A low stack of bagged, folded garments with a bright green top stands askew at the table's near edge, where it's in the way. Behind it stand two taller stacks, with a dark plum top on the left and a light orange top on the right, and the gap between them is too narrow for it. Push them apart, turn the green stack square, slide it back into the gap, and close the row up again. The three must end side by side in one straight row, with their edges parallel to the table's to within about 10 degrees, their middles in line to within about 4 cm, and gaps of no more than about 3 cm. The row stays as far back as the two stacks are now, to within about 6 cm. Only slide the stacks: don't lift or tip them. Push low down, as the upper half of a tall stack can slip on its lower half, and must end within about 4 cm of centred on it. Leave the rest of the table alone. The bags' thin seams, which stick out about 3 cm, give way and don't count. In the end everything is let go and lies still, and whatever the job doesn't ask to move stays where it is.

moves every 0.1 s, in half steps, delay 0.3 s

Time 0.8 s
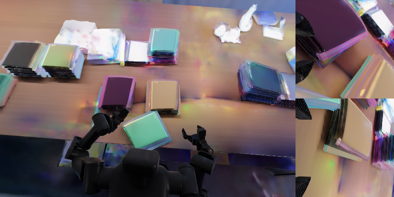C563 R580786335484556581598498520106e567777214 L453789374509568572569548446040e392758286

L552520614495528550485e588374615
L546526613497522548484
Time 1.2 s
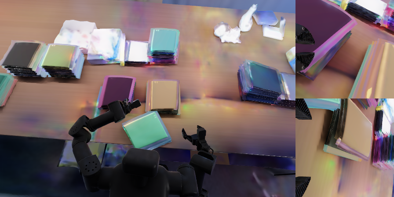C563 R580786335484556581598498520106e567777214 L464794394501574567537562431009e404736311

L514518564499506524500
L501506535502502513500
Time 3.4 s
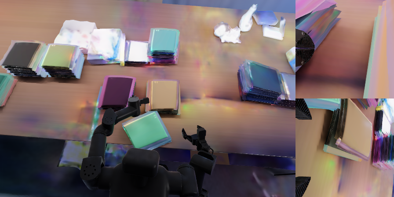C563 R580786335484556581598498520106e567777214 L465828418487574566513567427000e436738318

L397510505498490502500
L408512503498494500500
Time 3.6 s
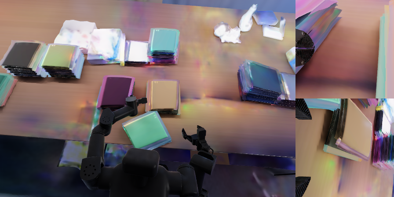C563 R580786335484556581598498520106e567777214 L457827420487574566512567427000e431738318

L416510500498494502500
L421508499497494504500
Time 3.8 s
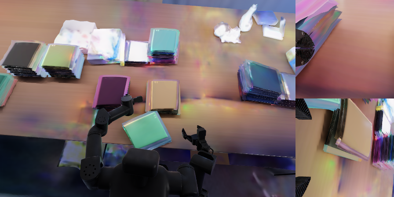C563 R580786335484556581598498520106e567777214 L448827421485574565515567427000e426738317

L449506498
L472502499
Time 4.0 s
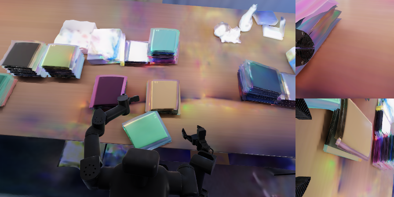C563 R580786335484556581598498520106e567777214 L440828422484574565516567427000e421738316

L486502499
L488502500
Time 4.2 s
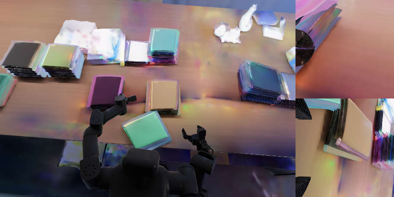C563 R580786335484556581598498520106e567777214 L436828422483575564516567427000e420738316

L488500500
L488500500
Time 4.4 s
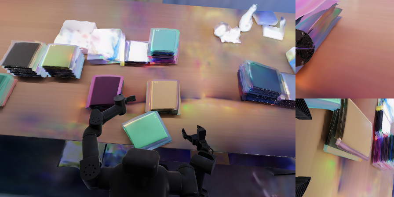C563 R580786335484556581598498520106e567777214 L435828422483575564516566427000e419738316

L490500500
L490500498
L492500498
L492500498
L498500500
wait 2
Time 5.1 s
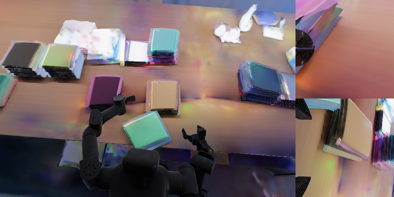C563 R580786335484556581598498520106e567777214 L435828421482575564516566427000e419738316

hold
R474508487496490499490 L525488488500500498500
R448516472493482497490 L550474475499502496500
R417528456489470496477 L572456444491516484500
R398534446487462495480 L584442420485528473500
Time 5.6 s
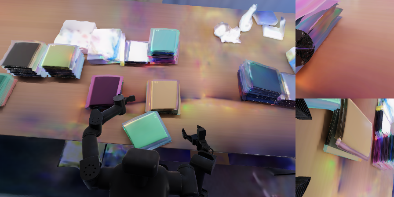C563 R579786335483557581597498522105e567776213 L435828420481575564516566427000e418737316

R392538439485460495471 L571438408481534470500
R388538436483458495480e559458470 L578440403480538468500
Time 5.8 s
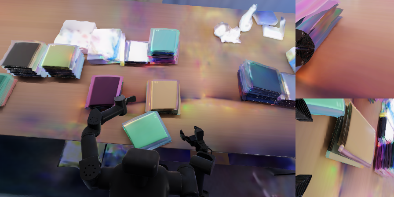C563 R571788331476560577595497532095e570774209 L441825415487577562516563424000e412734315

R388538438483458495472e567460490 L573454406475540471500
R392538439483458495480 L568466413475542473500
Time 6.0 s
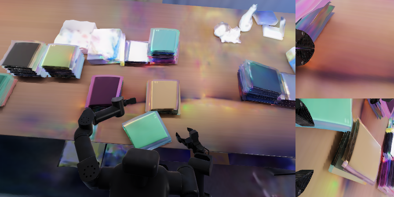C563 R560792325467564570589497545079e574770205 L446819406501582557514556419000e401729312

R390538436483458495472 L562474422476542475500e457488469
R390536436483458495480 L553482425476542477500
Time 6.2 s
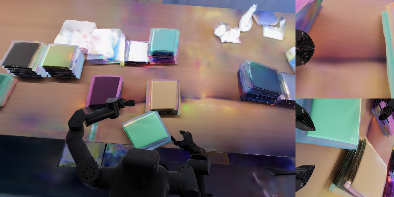C563 R549795319459568560582498558064e580767204 L452814395517586547508547412000e393724309

R389534440485456495472 L557490427474544477500
R389532442487456495480 L550498428474542479500
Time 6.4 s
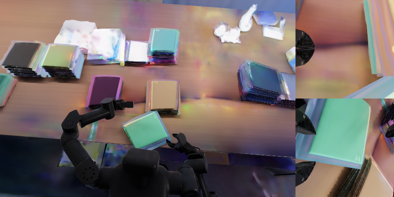C563 R535801311451574546570502571044e588764208 L459811385534588533496536407000e387722305

R395532443487460495475 L543502433475540481500
R400530446487462495483 L546504431473540481500
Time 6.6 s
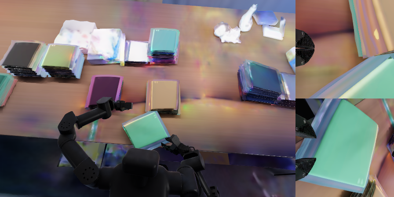C563 R527803306447576537561504579033e592764213 L463810380543588522487530406000e386722304

R424522461490470498482 L539504446481532484500
R446514473494478499489 L531504463486522487500
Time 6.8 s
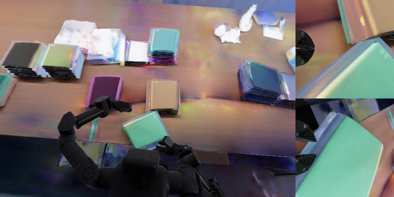C563 R516807300444579525550508586019e595765223 L466810373551586507475523406000e387723305

R474508487496490497500 L523500478491512492500
R491502496 L516500489498504498500
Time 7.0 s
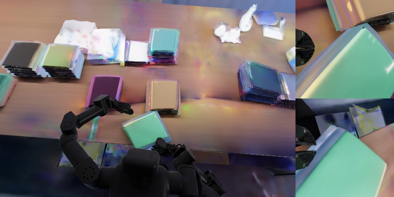C563 R508809296442580516540511591004e595767231 L469810368556583495465517408000e389725306

L514498492
L512498492
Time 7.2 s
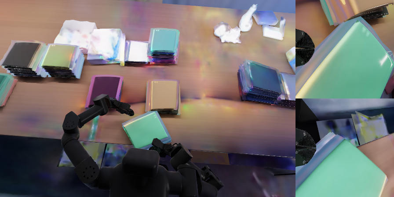C563 R505810294443581512536512593000e595768236 L471810366557581490462515409000e390726306

L509498494
L509498494
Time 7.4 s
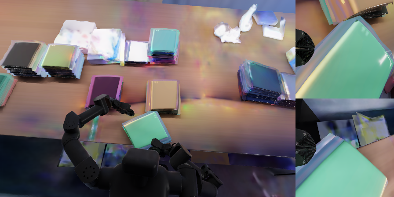C563 R505810294443581512536512593000e595768237 L471810366557581490462515409000e390726307

L509498494
L507500495
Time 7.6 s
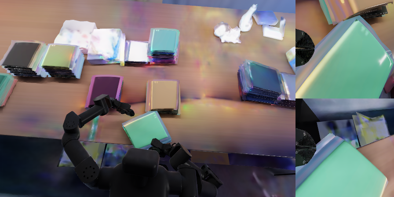C563 R505810294443581512536512593000e595768237 L471810366557581490462515409000e390726307

L505500497
hold
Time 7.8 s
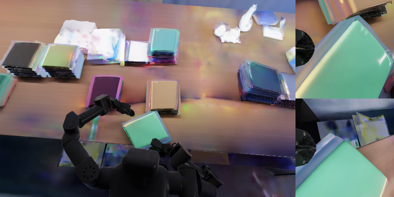C563 R505810294443581512536512593000e595768237 L472810366557581490462515409000e390726307

hold
hold
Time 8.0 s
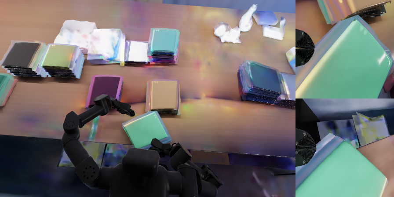C563 R505810294443581512536512593000e595768237 L472810365557581489461515409000e390726307

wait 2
R500524502 L501526496
R497548504 L501550494
R502570500 L498570487
R500576502 L499574484
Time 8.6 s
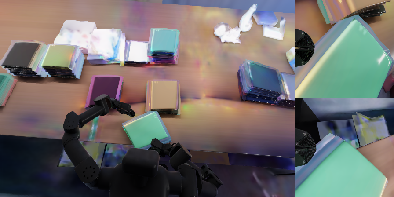C563 R504811295442580512536511593000e595768236 L473811365558581490461516409000e391727307

R495556513 L505554472
R489534524 L509534465
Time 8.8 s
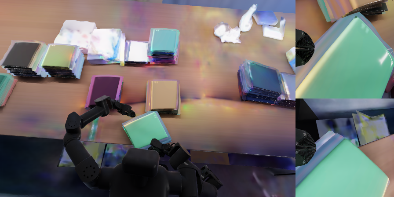C563 R503817296442580513536511593000e595768234 L473817365558581490461516409000e392730307

R486510530 L505514464498498500500
R489502524 L495506462498496502500
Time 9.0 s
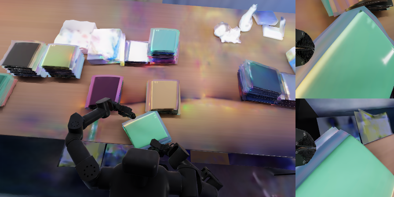C563 R503824296443581511536512592000e594768234 L474824362558581490461516409000e393732307

R492500509 L474502456498486502500
R494498501 L457502447498480500500e435494445
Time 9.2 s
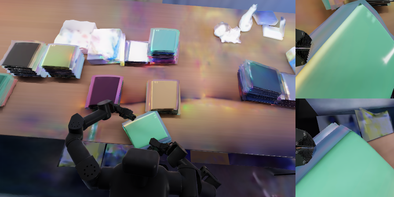C563 R502826299442581512536512593000e592770236 L475825359558581490462516409000e392732306

R495496503506502499500 L447502437496476499500e430492432
R495496507506502499500 L447500437496472497500
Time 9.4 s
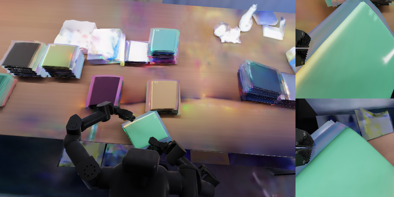C563 R501826299443581510535514593000e592770237 L472825357558581494467517407000e387731302

R493496515509502498500 L445500439496470497500
R494496521509502498500 L448500443496470497500
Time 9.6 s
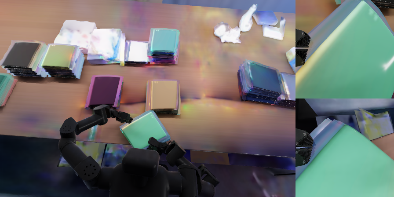C563 R500826298443581511536512592000e591771237 L464825352558582502480517404000e379730294

R492494531509502496500 L451502448494472499500
R492494539511504496500 L454502453494470499500
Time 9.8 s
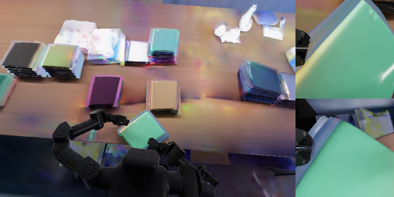C563 R500826299444582512536511592000e591771237 L459825349558581508489517402000e374728288

R489494549513504496500 L457502457496470497500
R489494549511502494500 L460502456496470497500
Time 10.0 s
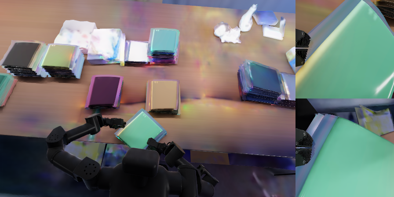C563 R499827300445582514537509592000e590772238 L453825345556581514500517401000e370726282

R486494552512502492500 L463502458494470497500
R483492556514502492500 L467500459494470497500
